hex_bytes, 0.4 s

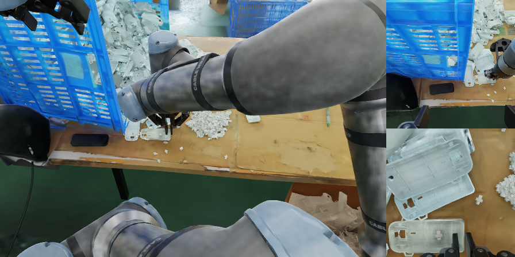R -70 682 651, 0 100 0, 100 0 -4, 13. L -248 273 521, 3 87 49, 99 3 -11, 88. Camera 714, 1 72 69, 100 -1 0

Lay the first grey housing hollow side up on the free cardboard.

8017FA835800800800DBF800800800800800800000
